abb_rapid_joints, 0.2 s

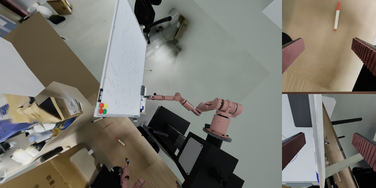R joints -101 105 112 -107 54 45 35, 532 -217 165, 82 43 -37, -37 -8 -92, 81. L joints -112 -75 101 -140 -31 135 -49, 393 433 229, 29 -2 -96, 0 -100 2, 81. Camera 531 -131 1224, 6 -9 -99, -86 -51 -1
T_ROB_R: MoveAbsJ [-100.7,105.4,111.6,-107.4,53.5,45.1,34.8], vmax, fine, tool0;
T_ROB_R: g_MoveTo 81.0;
T_ROB_L: MoveAbsJ [-112.4,-74.7,100.6,-140.0,-31.1,135.4,-49.4], vmax, fine, tool0;
T_ROB_L: g_MoveTo 81.4;

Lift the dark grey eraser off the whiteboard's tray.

T_ROB_R: MoveAbsJ [-99.6,105.4,110.6,-105.0,53.8,43.3,33.5], vmax, fine, tool0;
